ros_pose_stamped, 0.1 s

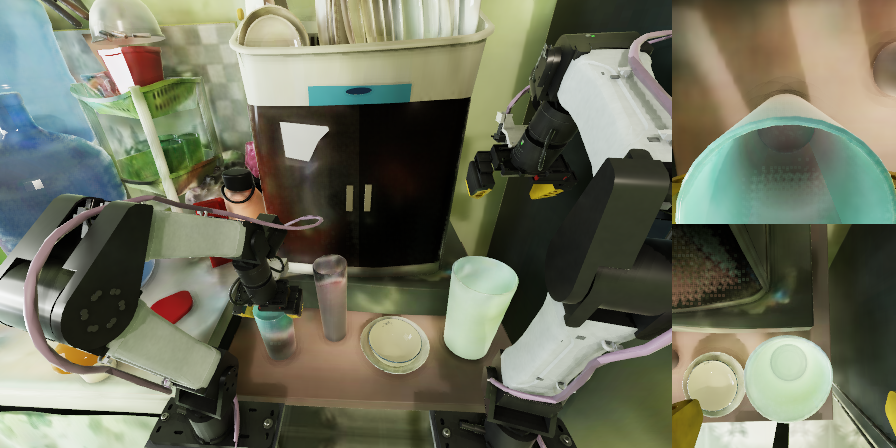R 272 -270 386, 45 2 -89, 2 -100 -1, 94. L 212 182 127, 24 -4 -97, -1 -100 4, 81. Camera -247 -6 633, 85 8 -52, 7 -100 -4
right_pose: {position: {x: 0.2719, y: -0.2698, z: 0.3860}, orientation: {x: -0.973, y: -0.010, z: -0.232, w: 0.009}}
right_gripper: {position: 0.0944}
left_pose: {position: {x: 0.2116, y: 0.1822, z: 0.1274}, orientation: {x: 0.993, y: -0.004, z: 0.119, w: 0.019}}
left_gripper: {position: 0.0811}

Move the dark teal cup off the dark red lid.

right_pose: {position: {x: 0.2719, y: -0.2698, z: 0.3860}, orientation: {x: -0.973, y: -0.010, z: -0.233, w: 0.009}}
left_pose: {position: {x: 0.2105, y: 0.1891, z: 0.1229}, orientation: {x: 0.992, y: -0.001, z: 0.126, w: -0.001}}
left_gripper: {position: 0.0765}
